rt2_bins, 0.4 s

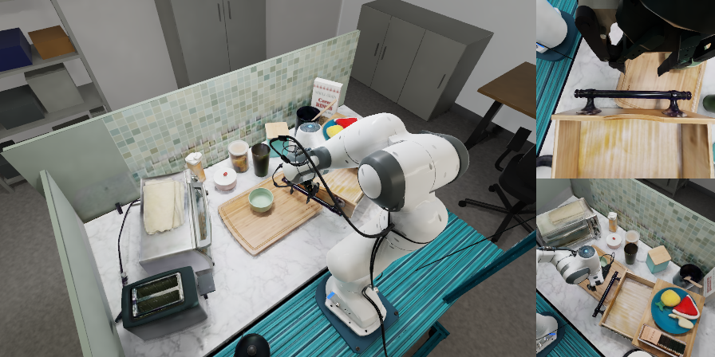R 383 -87 115, 0 -1 -100, 96 29 -1, 78. Camera -148 445 1100, 54 -37 -76, -57 -82 0

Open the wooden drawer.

0 132 100 114 128 129 128 32
